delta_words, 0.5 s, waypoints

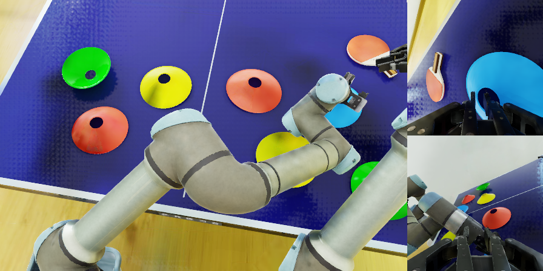R 485 777 632, -94 33 -3, 13 44 89, 31. L 434 959 662, 42 77 48, -50 64 -59, 17. Camera 1023, -2 88 47, 100 3 0

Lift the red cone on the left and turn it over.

R up 21 close 1 L left 11 up 29 near 12 tipaway 0 open 1
